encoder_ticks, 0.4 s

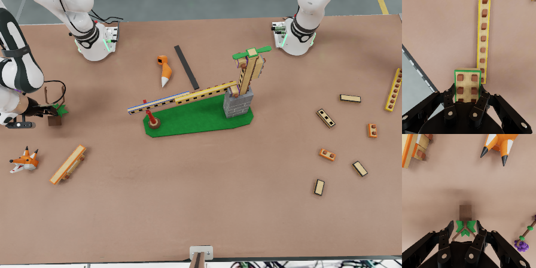R joints -15 7 -3 -141 -3 137 -17, 400 -667 77, -20 1 -98, 3 -100 -1, 62. L joints 40 25 28 -122 -17 143 111, 203 1062 64, -2 0 -100, -52 -86 2, 64. Camera 867 30 1046, -34 -1 -94, 2 100 -2
1874,2126,2018,442,2014,3605,1858,62,2502,2329,2363,662,1853,3674,3311,64

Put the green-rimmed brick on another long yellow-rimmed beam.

1874,2126,2018,442,2014,3605,1858,62,2512,2333,2351,667,1826,3681,3315,24
